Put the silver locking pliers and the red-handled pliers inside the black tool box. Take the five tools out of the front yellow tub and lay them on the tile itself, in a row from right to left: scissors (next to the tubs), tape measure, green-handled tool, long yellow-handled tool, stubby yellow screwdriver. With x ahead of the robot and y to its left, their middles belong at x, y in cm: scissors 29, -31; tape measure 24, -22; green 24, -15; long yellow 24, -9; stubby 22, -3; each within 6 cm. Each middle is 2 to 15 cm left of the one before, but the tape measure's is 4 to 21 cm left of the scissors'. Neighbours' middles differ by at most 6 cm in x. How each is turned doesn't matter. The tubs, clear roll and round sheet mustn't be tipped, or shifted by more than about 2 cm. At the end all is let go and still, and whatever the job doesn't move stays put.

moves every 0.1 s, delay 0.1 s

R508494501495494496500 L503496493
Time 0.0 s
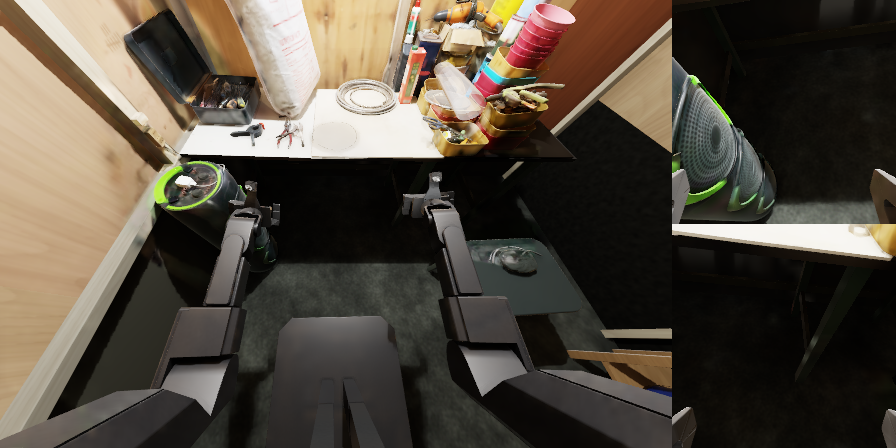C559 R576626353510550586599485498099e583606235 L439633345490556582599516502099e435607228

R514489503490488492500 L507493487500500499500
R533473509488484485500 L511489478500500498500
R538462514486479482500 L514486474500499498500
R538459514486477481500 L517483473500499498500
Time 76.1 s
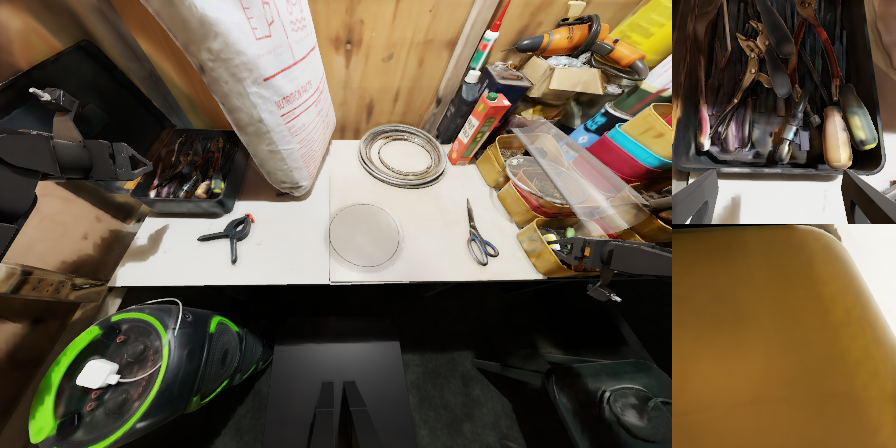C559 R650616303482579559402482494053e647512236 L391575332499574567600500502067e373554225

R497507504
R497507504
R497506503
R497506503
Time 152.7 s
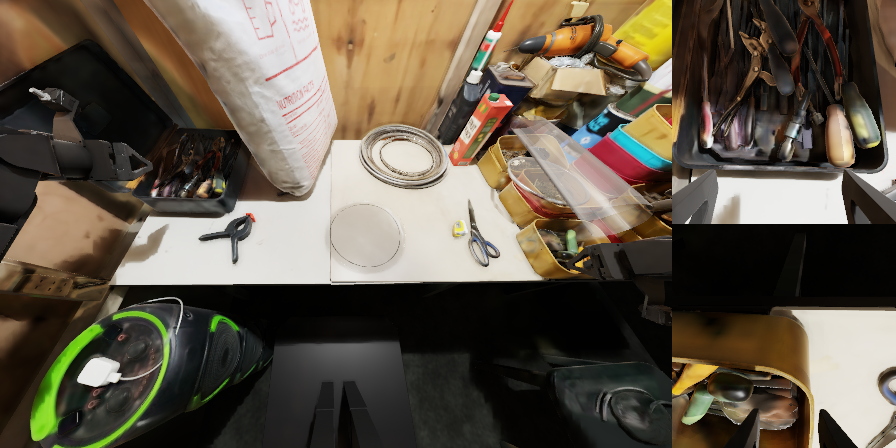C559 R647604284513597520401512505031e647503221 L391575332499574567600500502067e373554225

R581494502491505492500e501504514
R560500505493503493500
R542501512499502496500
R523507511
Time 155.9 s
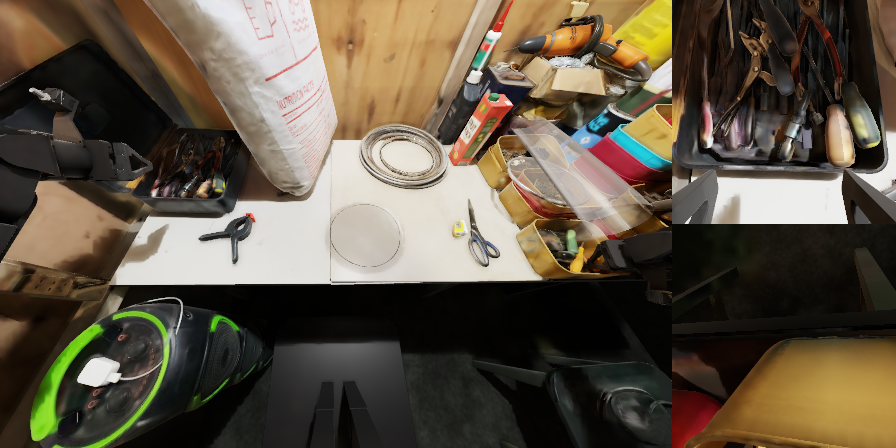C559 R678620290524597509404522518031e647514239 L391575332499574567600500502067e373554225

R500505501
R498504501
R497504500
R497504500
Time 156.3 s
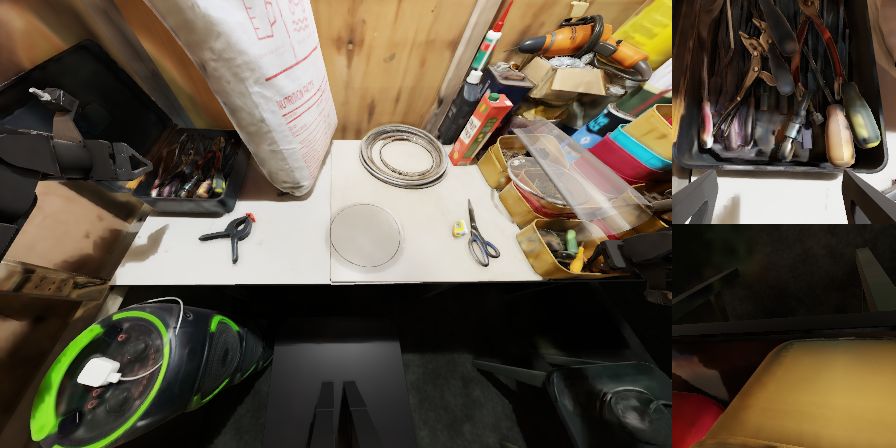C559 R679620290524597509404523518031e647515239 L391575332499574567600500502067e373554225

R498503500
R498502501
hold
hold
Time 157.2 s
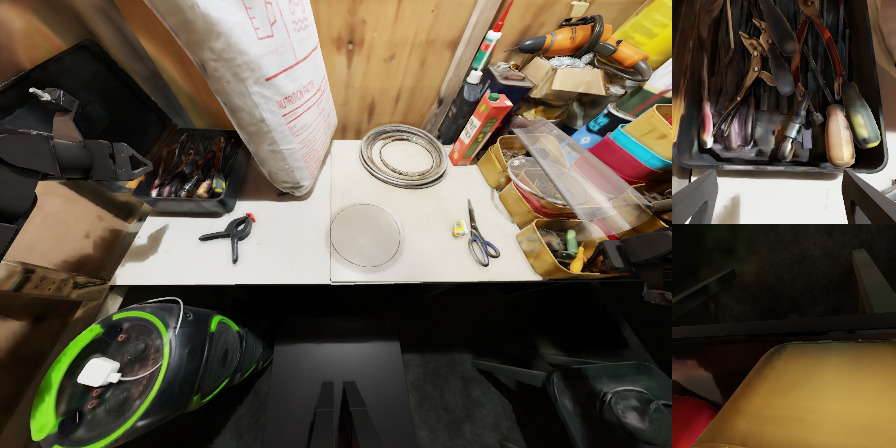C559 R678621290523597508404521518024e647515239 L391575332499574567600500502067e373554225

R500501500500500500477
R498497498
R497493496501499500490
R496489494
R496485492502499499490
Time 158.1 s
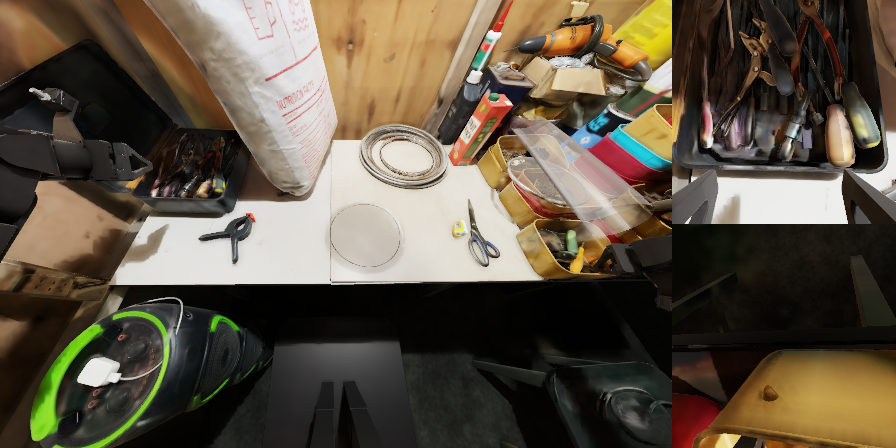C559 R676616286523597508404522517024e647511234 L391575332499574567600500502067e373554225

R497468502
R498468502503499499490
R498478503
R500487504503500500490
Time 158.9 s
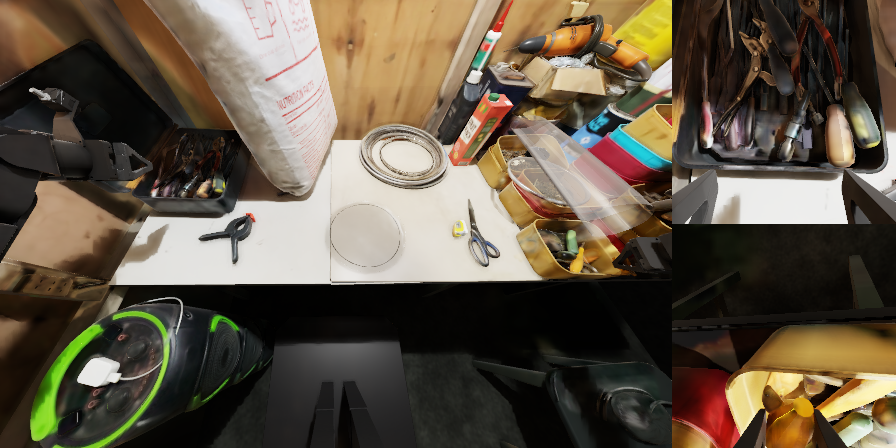C559 R674606286524597508404522516024e647506228 L391575332499574567600500502067e373554225

R501495502
R501497500
hold
hold
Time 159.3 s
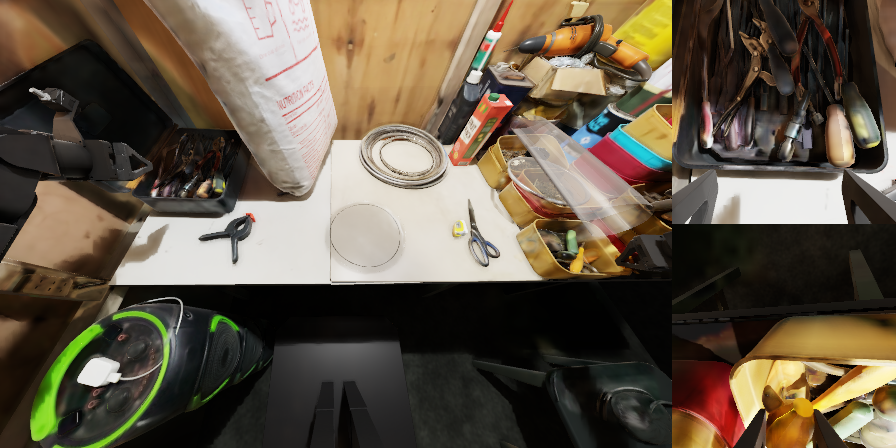C559 R674605286524597509404522517024e647505227 L391575332499574567600500502067e373554225

hold
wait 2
R493500494
R486500487
R466500486500500502490
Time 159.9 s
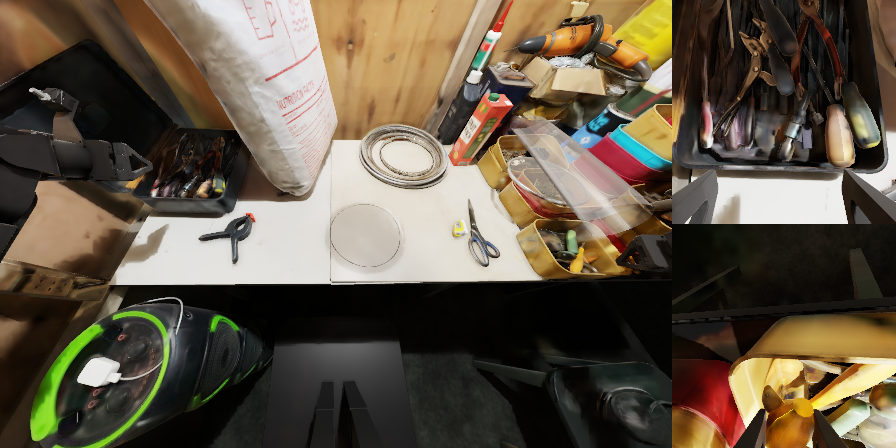C559 R673604286524596511404522517024e647504226 L391575332499574567600500502067e373554225

R450501489499501504490
R430503495499500506490
R422502499499499506490
R418502502500499507490
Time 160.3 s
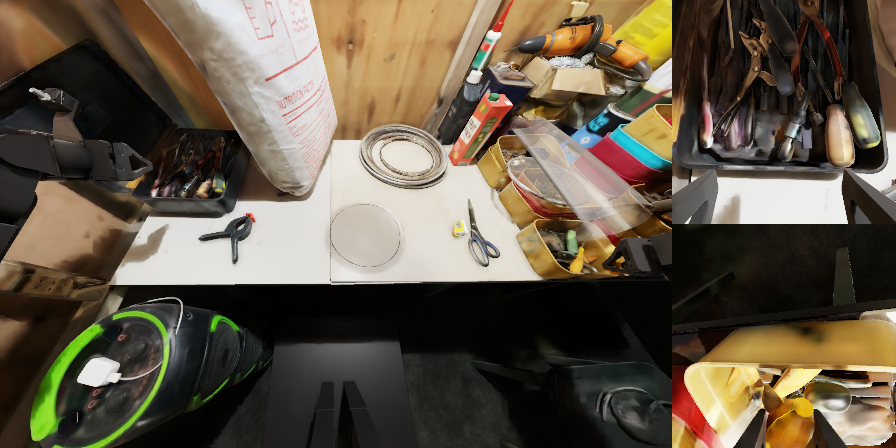C559 R657602282524597510405521523024e647502223 L391575332499574567600500502067e373554225

R418503506500499507490
R416508512500497507490
R413510515501497508490
R416511516501497508490
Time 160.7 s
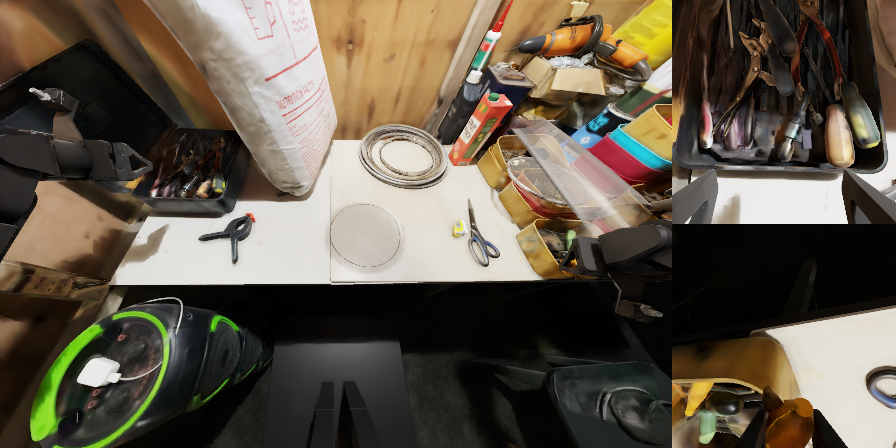C559 R630602283520598509406517528024e647507229 L391575332499574567600500502067e373554225

R419512516501497507490
R420513517501498506490
R420513516500497506490e482560557
R420515514500497507490e475567554
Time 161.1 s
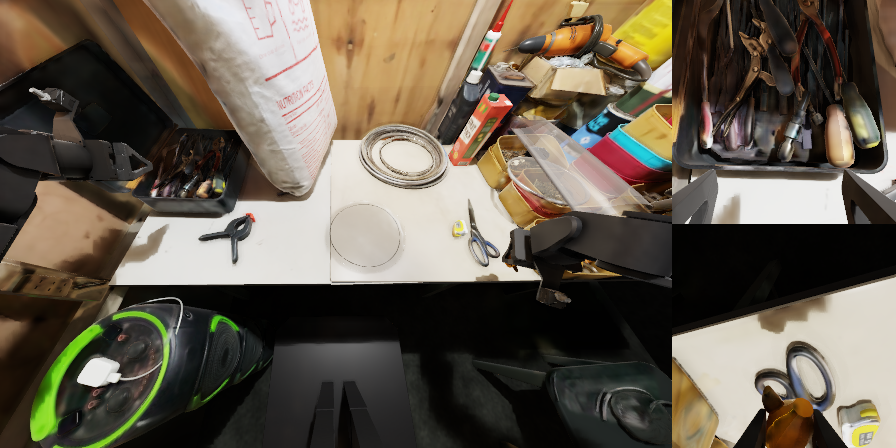C559 R602605289515598511406511532024e644522249 L391575332499574567600500502067e373554225

R420519507499499508490
R423516509499499506490
R423515511500500506490
R441512524503504501490e457515558
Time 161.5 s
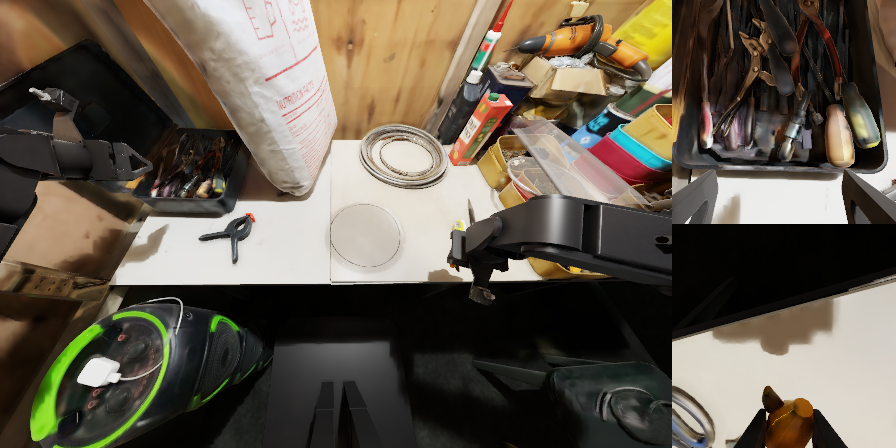C559 R573611289505599509404502529024e633541269 L391575332499574567600500502067e373554225

R441515527502505501490e453521553
R456523519e462520538
R481527508
R498527501498501498490
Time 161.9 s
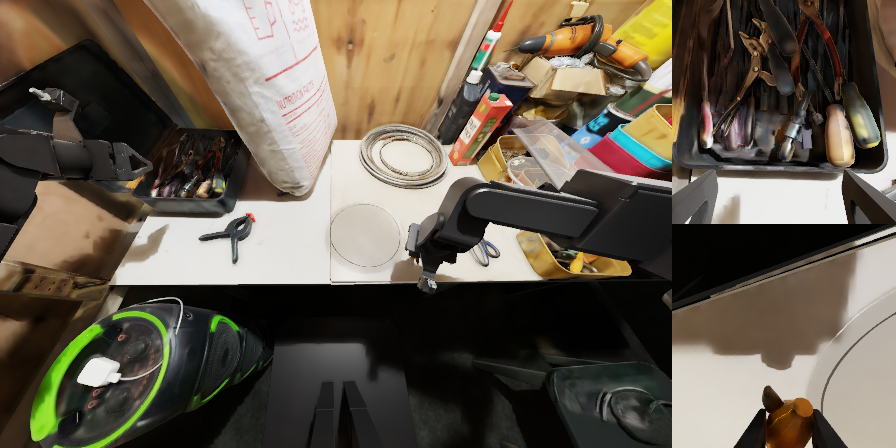C559 R554615296503599512405498532024e619546285 L391575332499574567600500502067e373554225

R496529499e489504509
R493527490496500500490e488500512
R499519495498498497490
R498508505501500499514
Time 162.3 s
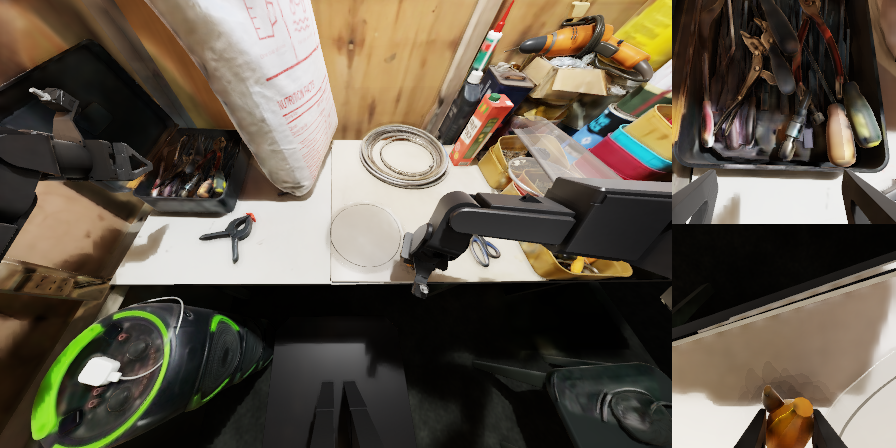C559 R555624295504599510406500533024e617547287 L391575332499574567600500502067e373554225

R496506503500500500514
R496505500499500500512e494500506
R497505501
R498504501
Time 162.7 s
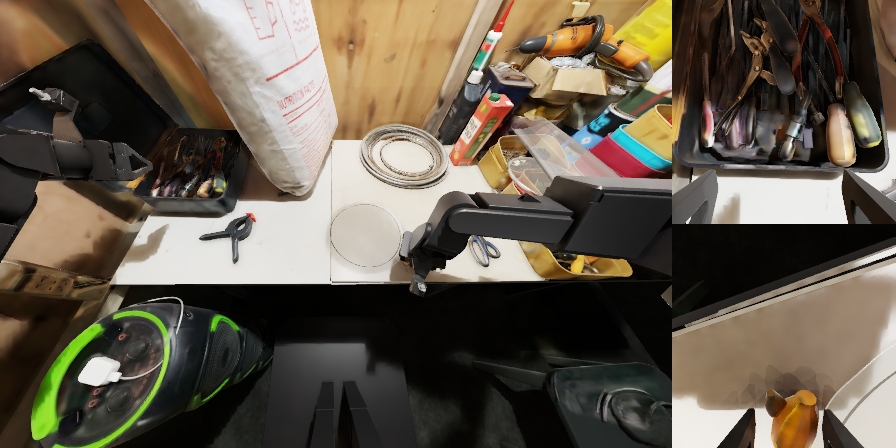C559 R554625296504599511406499534035e617546287 L391575332499574567600500502067e373554225

R497505500
R497504499
R498504499
R499503498
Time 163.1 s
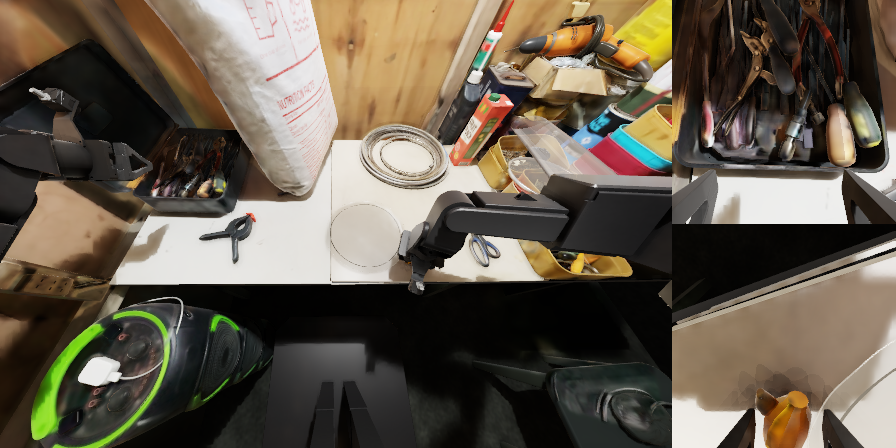C559 R554625297504599511406500534035e616546288 L391575332499574567600500502067e373554225

R500502498
R500502499
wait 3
R501487499
R502473497
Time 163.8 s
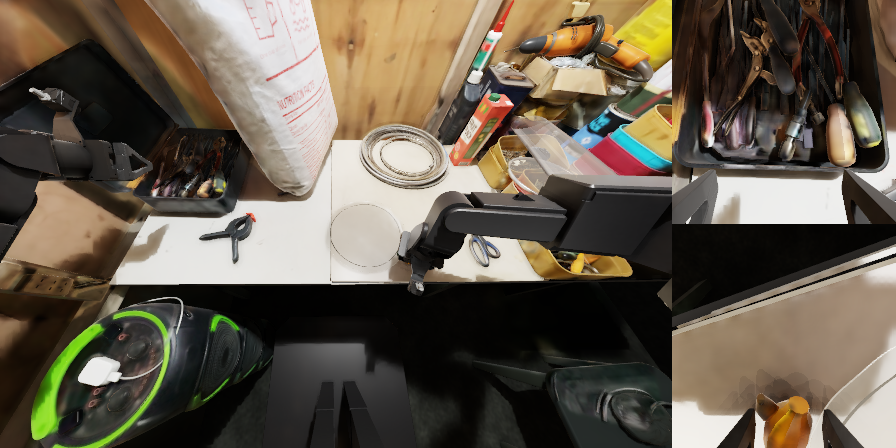C559 R554625295505599510406501534035e616545288 L391575332499574567600500502067e373554225

R512465501503500501487
R523462502505501502487e525457490
R549473496505504503494e544453465
R565480492505505503500
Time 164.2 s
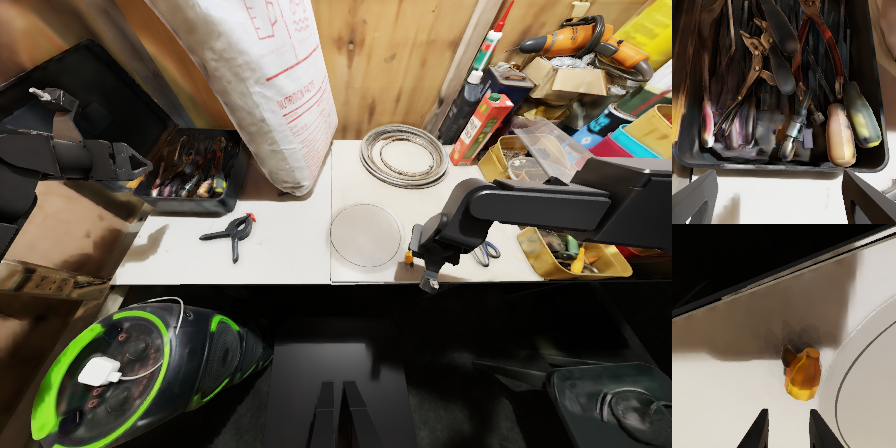C559 R559614296502599513406498535021e622536284 L391575332499574567600500502067e373554225

R574487481503508504500
R572486484505507504500
R571484485504507505500
R572486486504508504500
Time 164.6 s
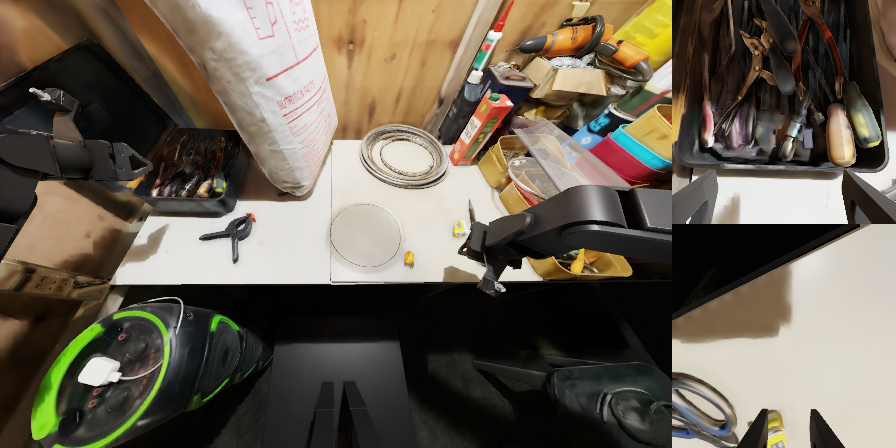C559 R586609294496598519410488542022e641520259 L391575332499574567600500502067e373554225

R575488486504510503500
R578489490504510503500
R582490492504511502500
R585491494505512502500
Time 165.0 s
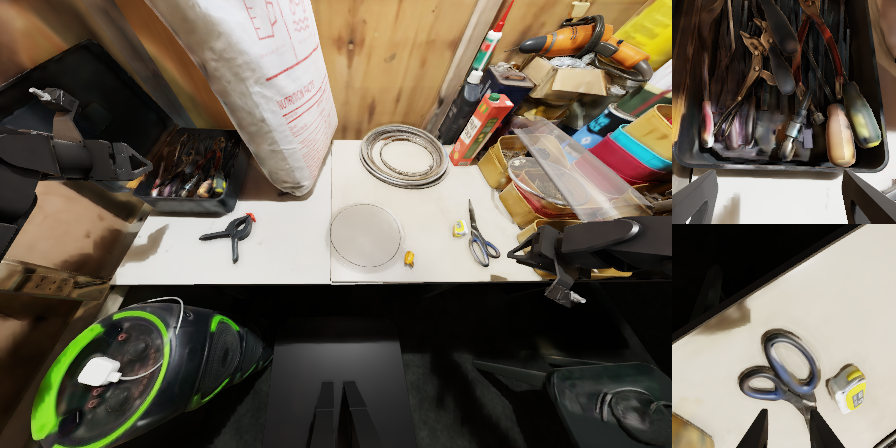C559 R611604289488596524415477547022e647508230 L391575332499574567600500502067e373554225

R585494495505512502500
R588497494505512501500
R588500493504512501500e498491492
R589502492503513501500e499495504
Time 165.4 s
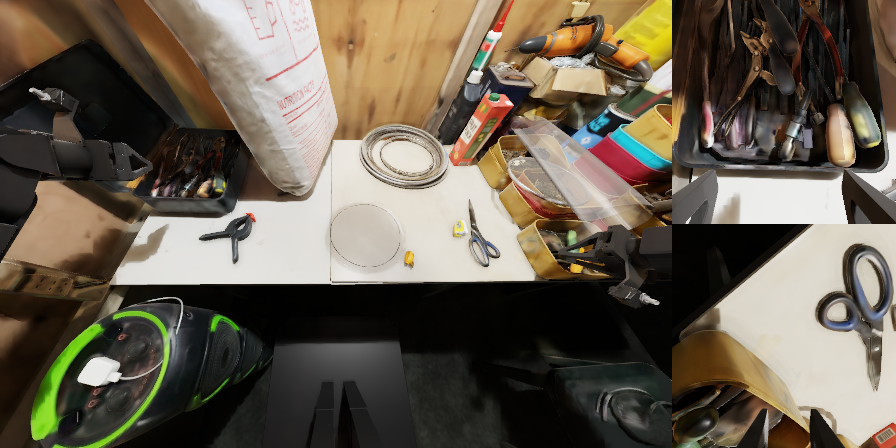C559 R639601290483593534422466553022e647504218 L391575332499574567600500502067e373554225

R587504496502511501500
R583501507504511501500
R562506517502509501500
R545506524501507500500
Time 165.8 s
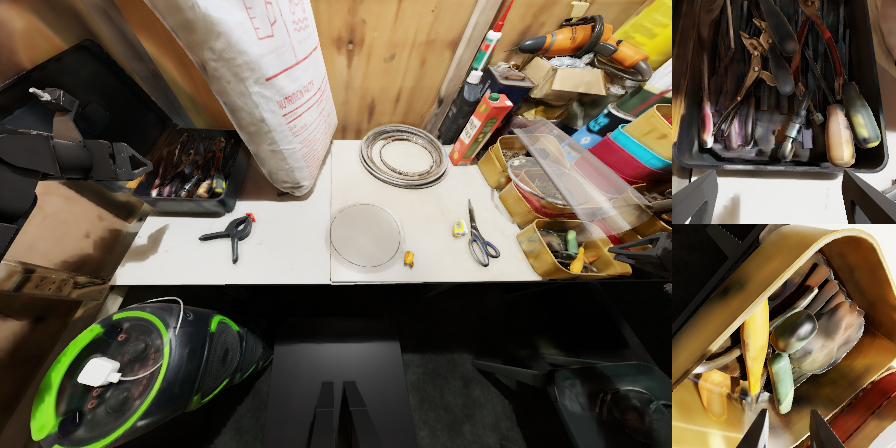C559 R668601292482589541432458560022e647505223 L391575332499574567600500502067e373554225

R522511519501503500500
R510519509
R504515497
R504509493
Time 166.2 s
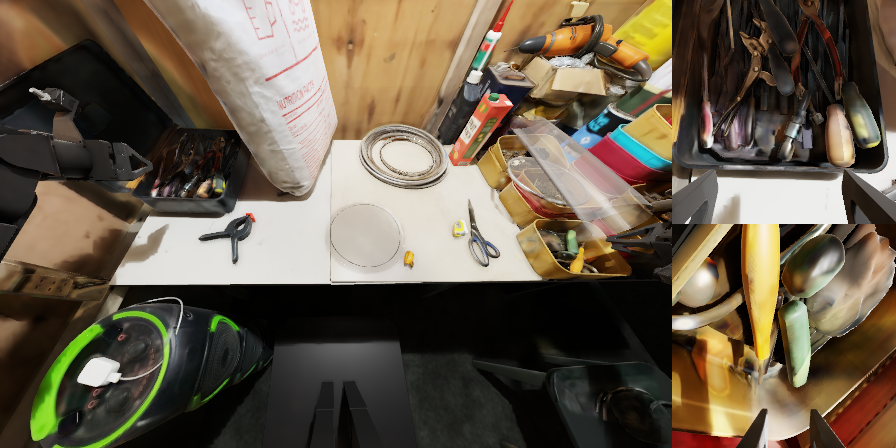C559 R675605299482588543435457562022e647510233 L391575332499574567600500502067e373554225

R503501496
R501502497
R501502497
R501502497
R501502497
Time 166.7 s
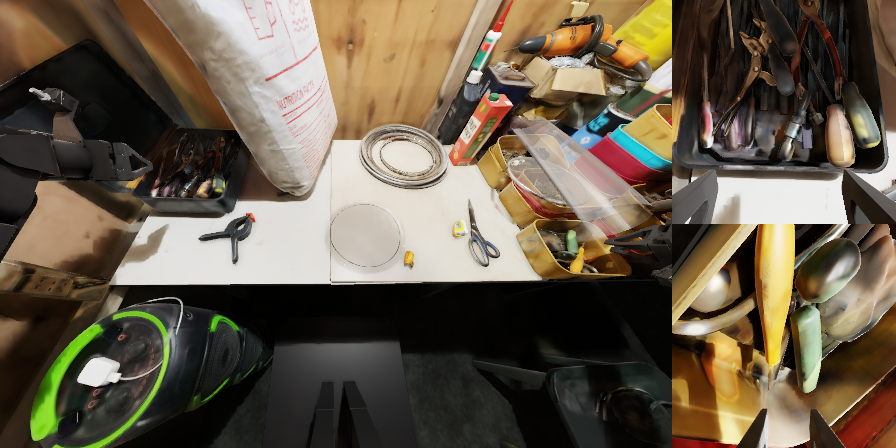C559 R675606298483589542435457562022e647511234 L391575332499574567600500502067e373554225

R501501498
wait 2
R500504499502503498500
R499508497504505496500
R494513494
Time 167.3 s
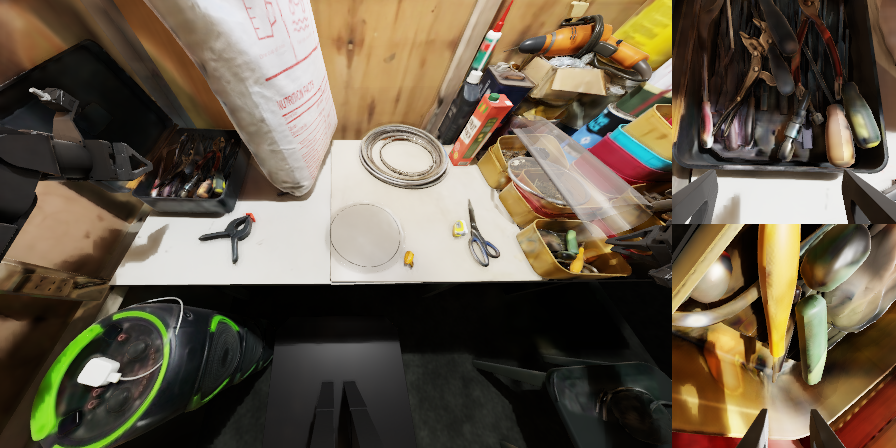C559 R677607299487588546436458564022e647511235 L391575332499574567600500502067e373554225

R492514494
R495509498
R495508501
R494510503
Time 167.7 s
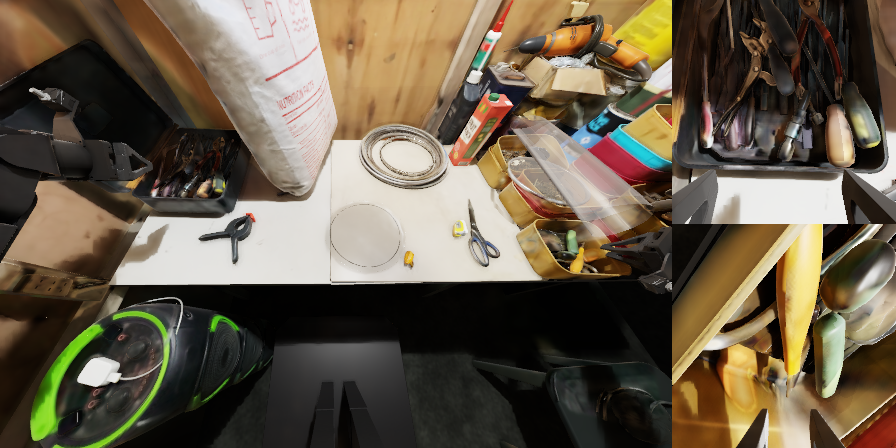C559 R676610297489588546436458565022e647511235 L391575332499574567600500502067e373554225

R494511503
R496510503
R497509503
R498509502
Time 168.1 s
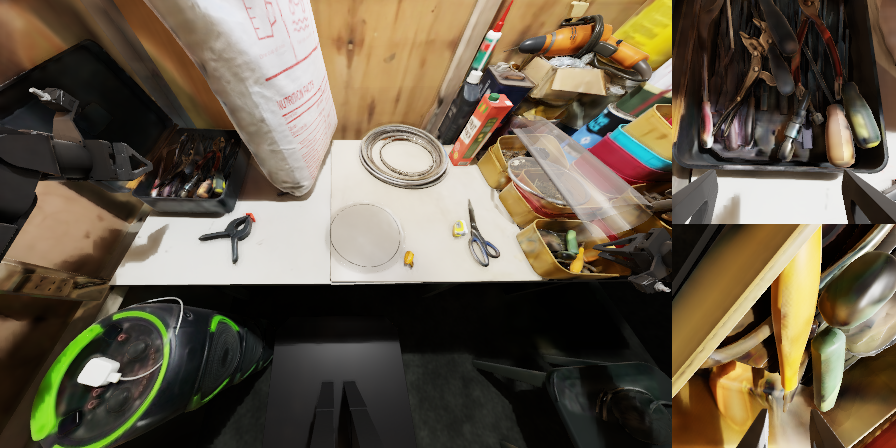C559 R675613297488588546436457564022e647512237 L391575332499574567600500502067e373554225

R497506502
R498504502
R498503501
R498503501
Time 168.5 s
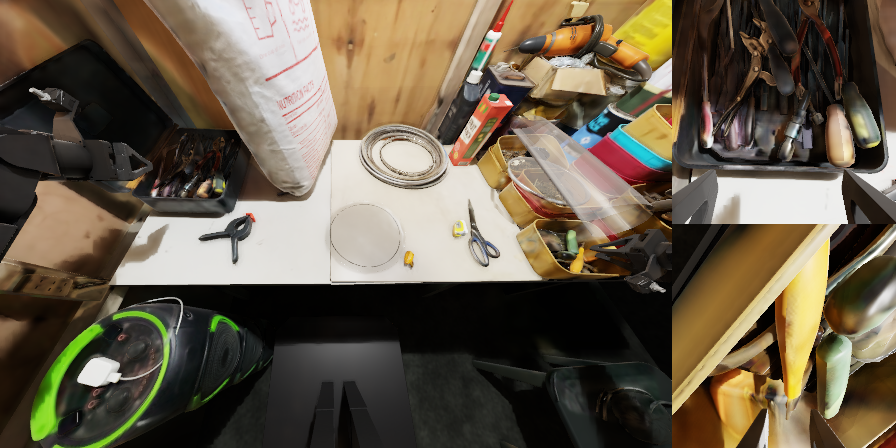C559 R675614298488588546436458564022e647513238 L391575332499574567600500502067e373554225

R498503501
R498503502
R499502501
hold
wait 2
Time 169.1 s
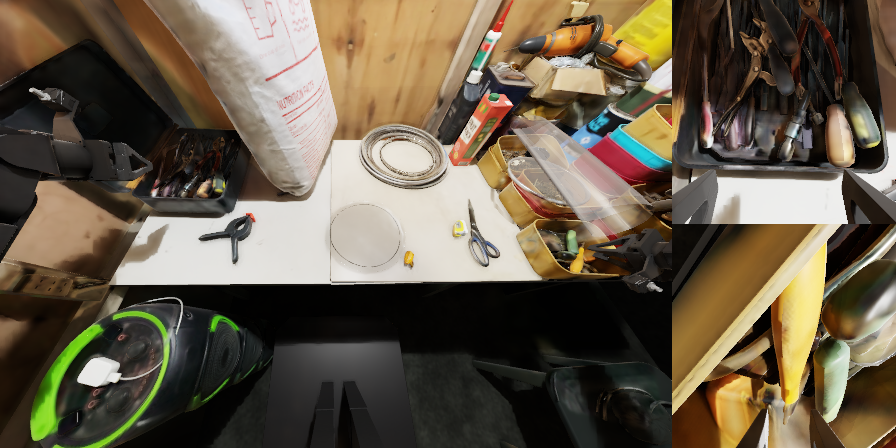C559 R674614298488588546436458564022e647514238 L391575332499574567600500502067e373554225

R500503500
R499506501
R497509502
R496510503
R497506502
R499505501
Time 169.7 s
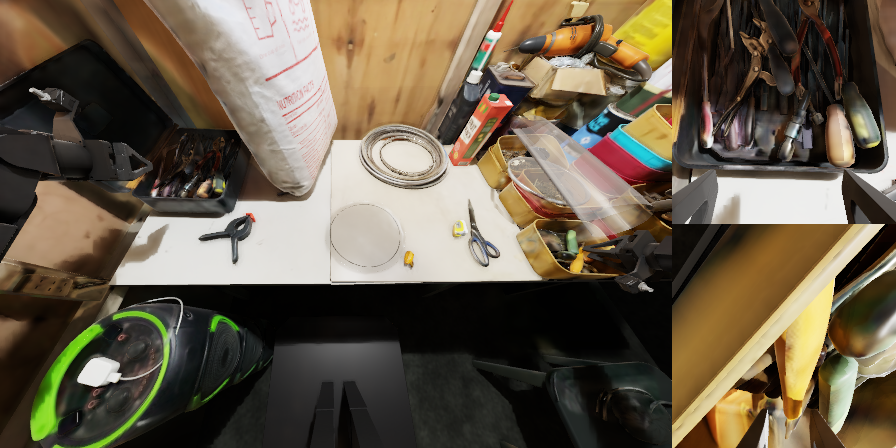C559 R673617298488588546436458564022e647515240 L391575332499574567600500502067e373554225

R500505502
R498506502
R497506502
R498503501
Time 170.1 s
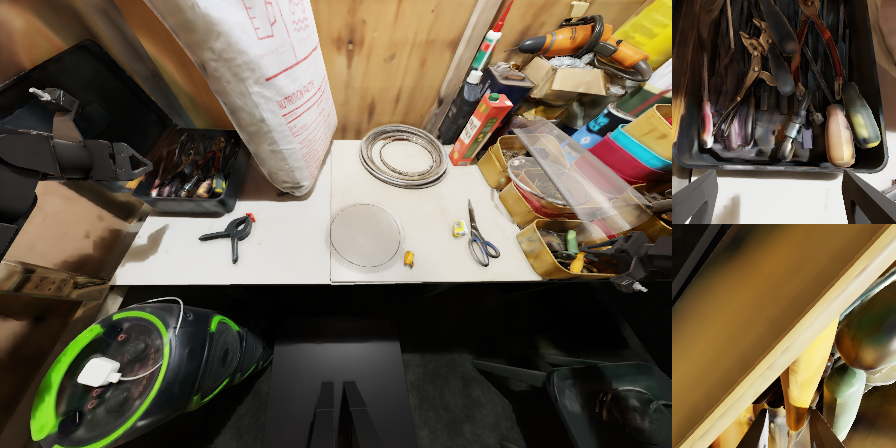C559 R673619299488588546436458564022e646516241 L391575332499574567600500502067e373554225

R500502500
hold
hold
hold
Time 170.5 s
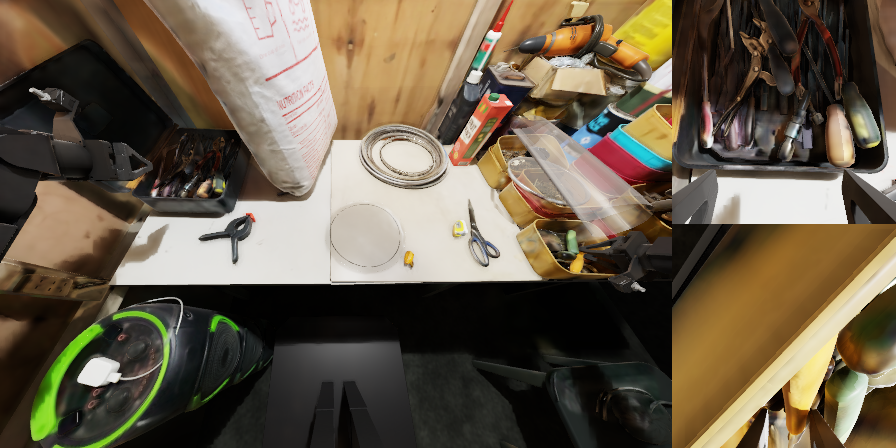C559 R673619299488588546436458564022e646516242 L391575332499574567600500502067e373554225

hold
hold
R499501501499500500478
R499501500499500500478
R499501501500500500489
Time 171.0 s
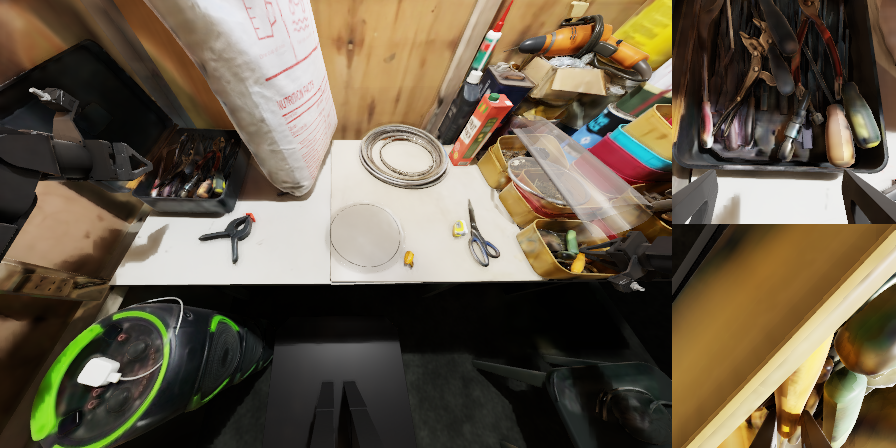C559 R673619299488588546436458564013e646516242 L391575332499574567600500502067e373554225

R499500501500500500489
R499501500500499500489
R500496500
R502493499
R504489497
R505486498
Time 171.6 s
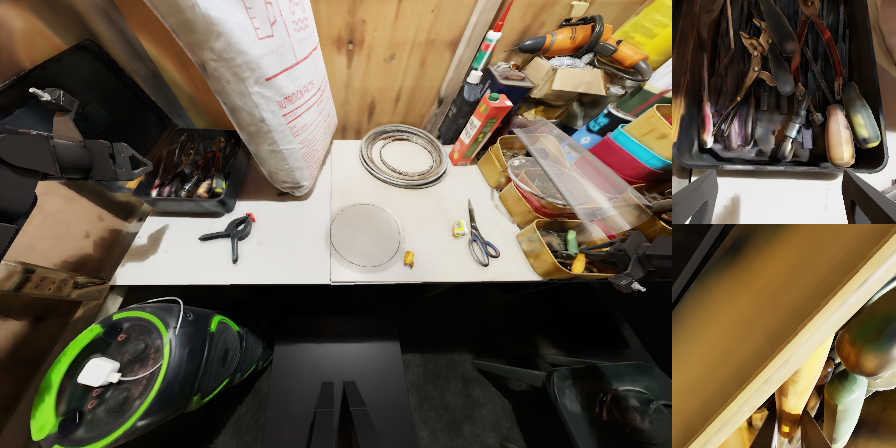C559 R673619299487589544436459565012e646516241 L391575332499574567600500502067e373554225

R507481497
R507479497
R507476496
R506474496
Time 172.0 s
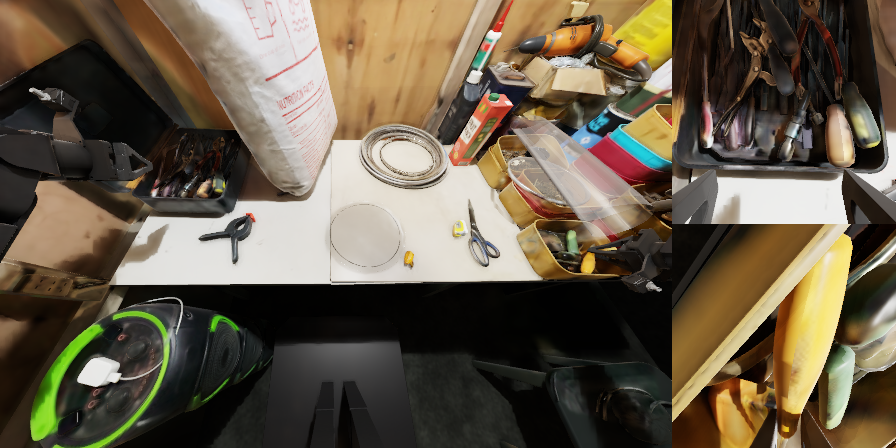C559 R674614298488589544436459565012e647513238 L391575332499574567600500502067e373554225

R506471496
R506470497503501500490
R503478502504501501490
R501489502
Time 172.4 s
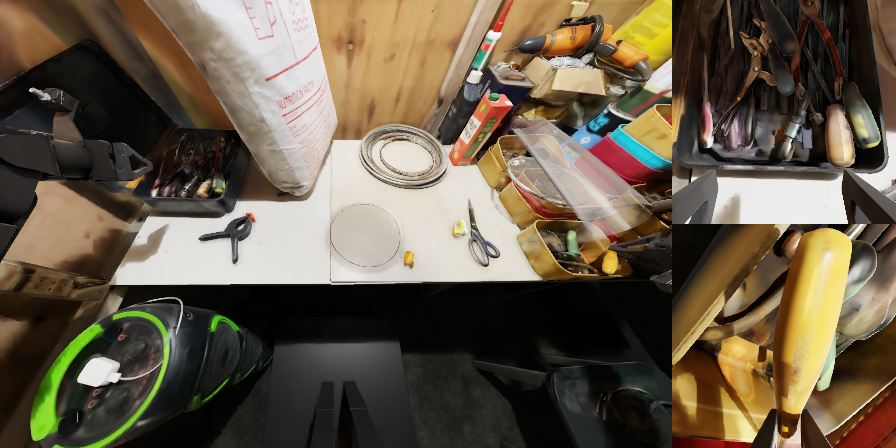C559 R676606296488589544436459565012e647509232 L391575332499574567600500502067e373554225

R499495502
R500495502
R499495502
R499495502
R500496501
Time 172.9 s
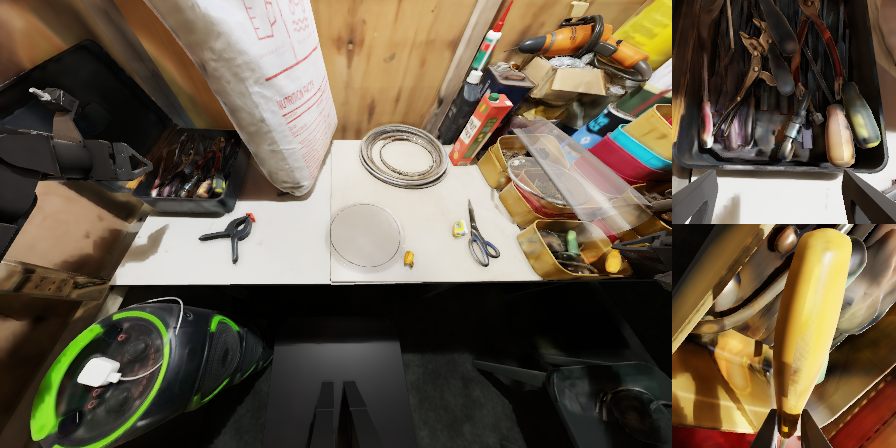C559 R676605296487589545436458565012e647509231 L391575332499574567600500502067e373554225

R502497499
R502498499
hold
hold
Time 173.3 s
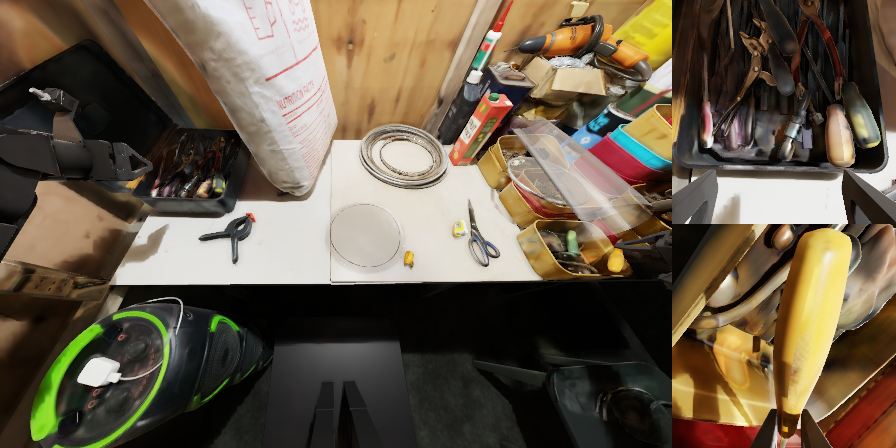C559 R677604296488588545437458565012e647508229 L391575332499574567600500502067e373554225

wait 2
R491501490499498498490
R482501479498496497490
R463500471496494498490
R450500470495492497490
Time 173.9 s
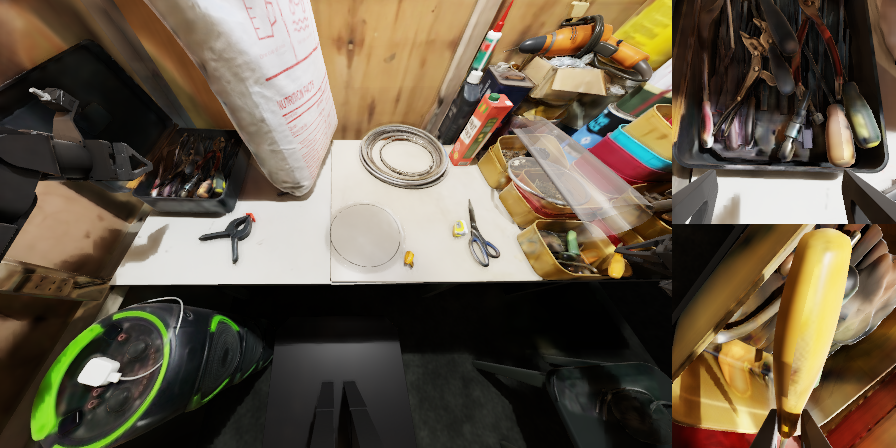C559 R673604291490589544433462564012e647506225 L391575332499574567600500502067e373554225

R428499484495489498490
R418499494494487498490
R411500503495485498490
R413502505495486498490
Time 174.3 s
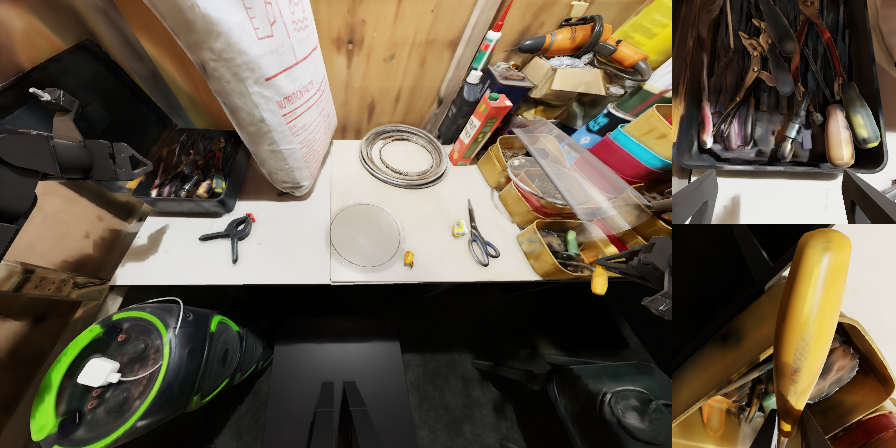C559 R651602285494593536423472558012e646501216 L391575332499574567600500502067e373554225

R415507509494486498490e504509529
R414511517494485498490e506520545
R411517522493484499490
R415516525494485499490
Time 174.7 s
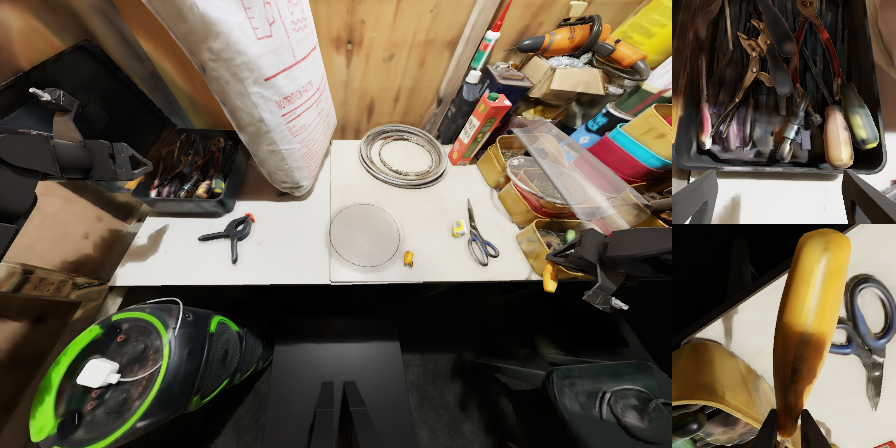C559 R623603289498596528414484549012e647505226 L391575332499574567600500502067e373554225

R420517526495486498490
R420515528496486498490
R422514530496486497490
R422514529495486498490
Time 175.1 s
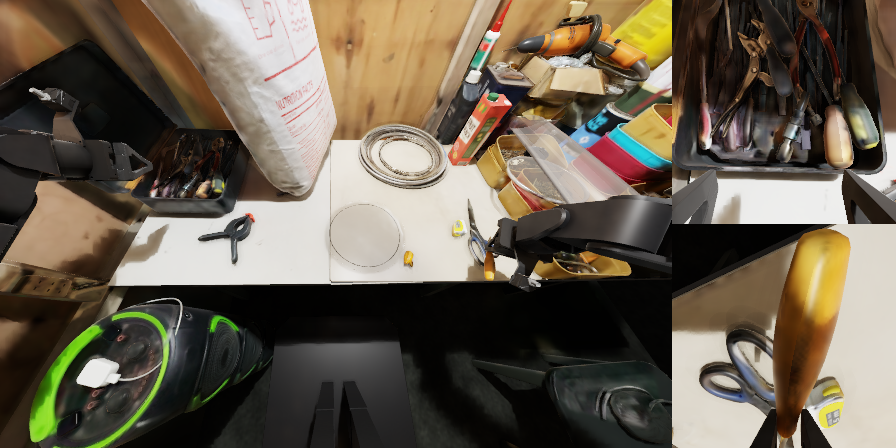C559 R596609298502598519407494536012e643522252 L391575332499574567600500502067e373554225

R431516525495488498490
R442519521496490497490
R466524513497495497490
R480525508
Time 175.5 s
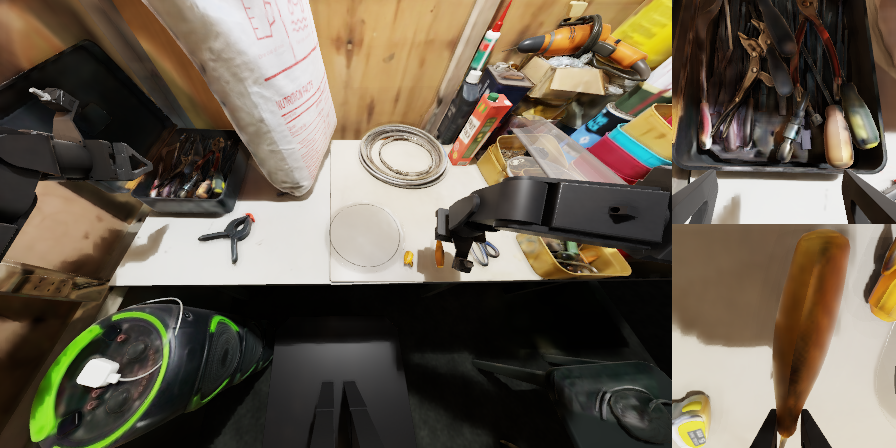C559 R570614307502599516402498521012e629535277 L391575332499574567600500502067e373554225

R495529502498502498490
R497534496497501499490
R495529496
R498523496
